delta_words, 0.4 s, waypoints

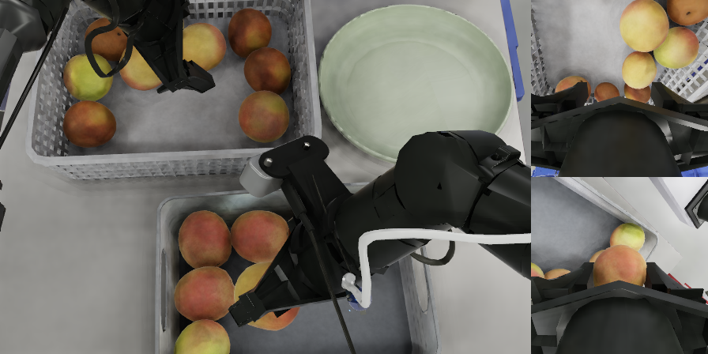R -7 607 208, -56 83 -8, -64 -49 -59, 50. L -94 637 500, 37 90 22, -32 -10 94, 81. Camera 726, -2 88 47, 100 2 0

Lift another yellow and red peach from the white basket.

R left 4 down 11 near 3 tipnear 5 cw 4 tipright 3 close 4 L left 5 up 7 away 20 tipaway 8 cw 4 tipleft 5 open 1
